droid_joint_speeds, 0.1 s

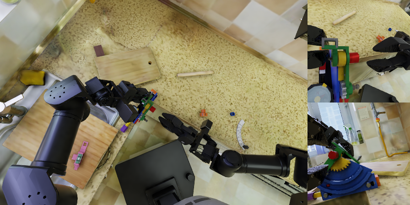R joints -2 -57 62 -126 -140 -27 30, 382 -72 130, 85 53 -1, -15 22 -96, 41. L joints -76 21 -93 -46 8 -51 -50, 490 -45 118, -16 -70 -70, -43 69 -59, 6. Camera 363 79 799, 13 -20 -97, -36 -92 14

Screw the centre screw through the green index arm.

[0.00, 0.00, 0.00, 0.00, 0.00, 0.00, 0.00, 0.55, 0.13, 0.12, 0.14, 0.03, -0.52, -0.36, 0.78, 1.00]
